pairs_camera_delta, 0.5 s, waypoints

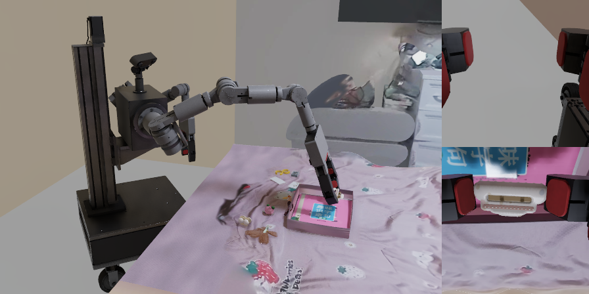R 468 196 1784, 38 89 27, 31 -39 87, 58. L -212 60 2805, 2 94 34, 38 30 -87, 106. Base. Head -52 38. Camera 859, 0 -94 -34

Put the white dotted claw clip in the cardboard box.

R: position x=-2 y=+22 z=+8 rotation rx=-0.2 ry=-0.5 rz=+0.9 grip=-11 | L: position x=+0 y=+0 z=+0 | base forward=+0 left=+0 turn_left=+0.0 | head pan=+0.1 tilt=+0.0
